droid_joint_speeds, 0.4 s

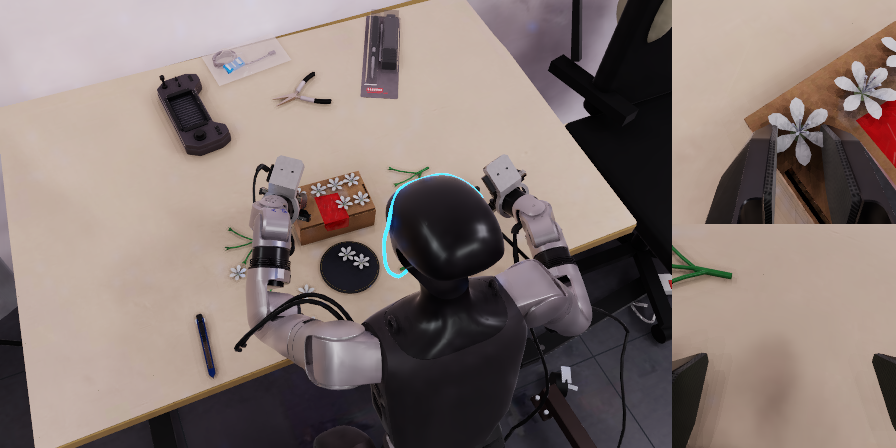R joints -8 -35 -18 -1 14 24 27, 336 -288 43, 91 13 -40, 22 -95 20, 82. L joints -59 27 -16 16 -17 59 -27, 413 67 66, 59 -48 -65, -63 -78 0, 22. Camera -301 267 1070, 52 -20 -83, -36 -93 0

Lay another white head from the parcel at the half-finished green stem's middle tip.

[0.00, 0.00, 0.00, 0.00, 0.00, 0.00, 0.00, 0.00, 0.07, 0.30, 0.13, -0.26, -0.09, 0.19, -0.17, 0.86]
